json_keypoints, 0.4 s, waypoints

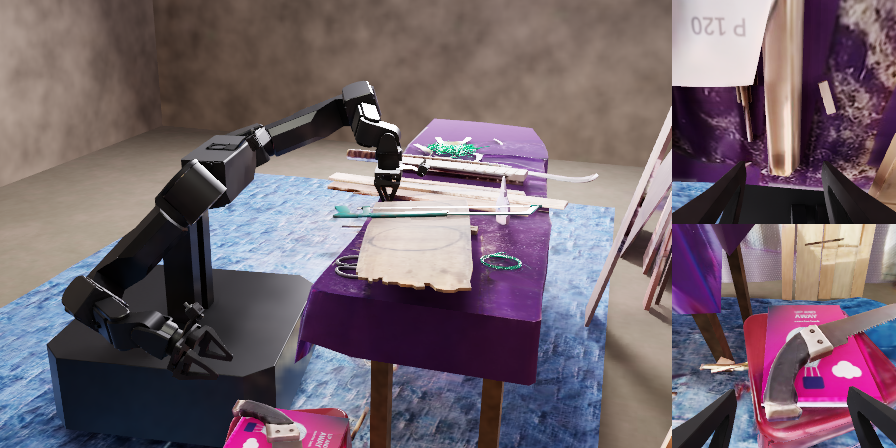R 260 -502 -143, 93 -7 -37, -8 -100 1, 74. L 530 115 31, 1 1 -100, 2 -100 -1, 52. Base. Camera 740 -1790 661, -17 92 -34, 98 18 0
{"right": {"points": [148.7, -492.8, -98.7, 263.4, -454.8, -143.4, 256.4, -548.6, -142.3]}, "left": {"points": [529.3, 114.8, 151.2, 530.9, 79.7, 31.0, 529.2, 151.3, 31.4]}, "base": [0.0, 0.0, 0.000]}

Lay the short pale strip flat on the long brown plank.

{"right": {"points": [148.7, -492.6, -98.5, 263.5, -453.9, -143.2, 256.4, -549.0, -142.0]}, "left": {"points": [528.4, 114.2, 130.4, 529.7, 79.0, 10.3, 528.1, 150.5, 10.6]}}
